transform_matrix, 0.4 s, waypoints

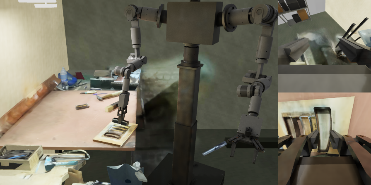R 406 -356 67, 16 -7 -98, -97 -18 -15, 29. L 695 487 220, 74 1 -67, 2 -100 2, 74. Base. Head -17 60. Camera 1685 568 852, -80 -49 -34, -52 86 0
right matrix: 0.169 -0.972 0.163 0.406 -0.981 -0.182 -0.071 -0.356 0.099 -0.148 -0.984 0.067; gripper: 0.029
left matrix: 0.674 0.024 0.738 0.695 0.030 -1.000 0.005 0.487 0.738 0.018 -0.674 0.220; gripper: 0.074
base: 0.000 0.000 0.000
head: -0.300 1.049

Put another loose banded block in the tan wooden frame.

right matrix: 0.161 -0.960 0.230 0.403 -0.976 -0.189 -0.108 -0.361 0.147 -0.207 -0.967 0.048; gripper: 0.023
left matrix: 0.674 0.023 0.738 0.695 0.029 -1.000 0.005 0.487 0.738 0.018 -0.675 0.220
head: -0.298 1.047
